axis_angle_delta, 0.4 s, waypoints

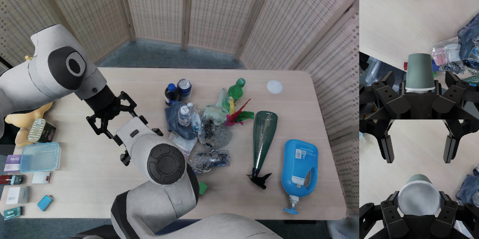R 361 100 191, 33 33 -88, 70 -71 0, 64. L 408 147 206, -42 -41 -81, 70 -71 0, 85. Camera 192 -26 854, 36 -1 -93, 3 -100 2

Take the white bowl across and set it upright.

right position: 0.1 -0.1 0.0; rotation: -0.18 0.00 -0.98 0.1; gripper: 2.4
left position: -2.9 -2.9 -5.5; rotation: -0.06 0.61 -0.79 0.1
